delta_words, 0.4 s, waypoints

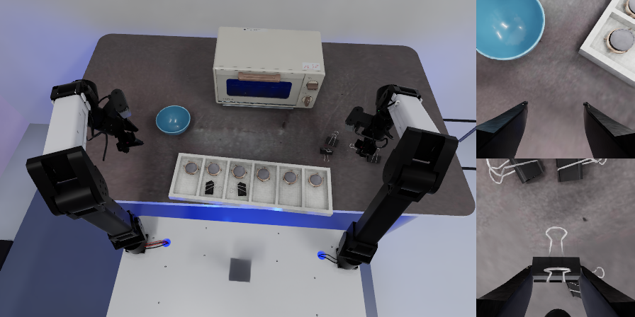R 420 786 486, 0 100 1, 56 -1 83, 40. L -292 718 478, 42 88 21, 44 1 -90, 49. Camera 857, 1 87 49, 100 -2 0

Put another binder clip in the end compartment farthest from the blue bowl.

R left 122 up 10 near 91 tipaway 0 close 10 L right 0 open 1
